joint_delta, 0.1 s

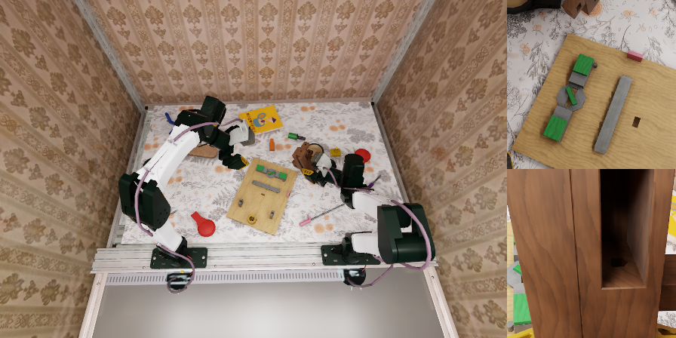R joints 3 74 20 28 -44 -32, 307 -175 127, 61 72 -32, 79 -57 22, 40. L joints -24 96 92 -63 40 58, 298 55 242, -1 -71 -71, -100 1 0, 80. Camera -169 16 958, 49 2 -87, -1 -100 -3

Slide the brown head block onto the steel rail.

R521507495569470446460 L500500500500500500501
